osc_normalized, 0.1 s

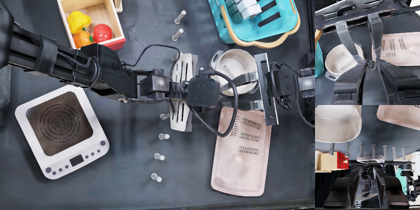R -41 -88 106, -9 83 -55, -99 -10 0, 24. L -44 -66 124, -3 -94 -34, -99 8 -13, 13. Camera -120 202 715, 10 -22 -97, -3 -97 22

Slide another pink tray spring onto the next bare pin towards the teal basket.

[-0.001, -0.024, 0.009, -0.032, 0.029, -0.021, 0.17, 0.010, 0.024, -0.005, 0.046, 0.008, 0.003, 1.00]
